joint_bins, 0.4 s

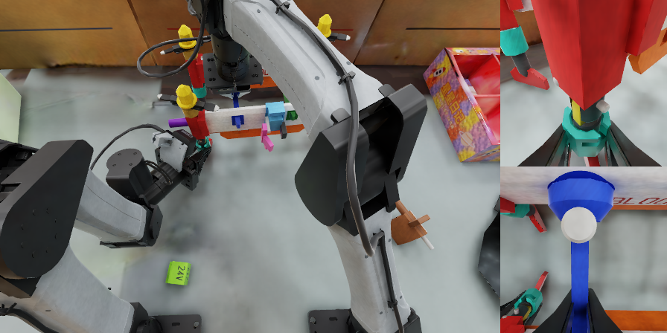R joints 29 135 139 -81 6 23, 448 29 152, 25 2 -97, 9 -100 0, 10. L joints 2 112 20 72 36 13, 373 113 51, 78 -56 -27, -59 -81 -2, 30. Camera 80 6 553, 43 -1 -90, -3 -100 0

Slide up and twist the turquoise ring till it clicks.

128 128 128 128 128 128 0 130 128 127 136 133 127 0
